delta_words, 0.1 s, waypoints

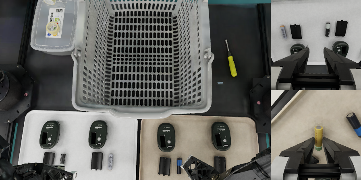R 181 772 -80, 2 100 2, -73 0 68, 13. L -224 627 -64, 0 100 -1, -100 1 9, 25. Camera 797, -3 97 24, 100 3 0

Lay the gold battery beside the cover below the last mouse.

R right 103 up 21 away 27 tipnear 1 ccw 39 tipleft 1 close 13 L right 0 tipaway 0 open 1
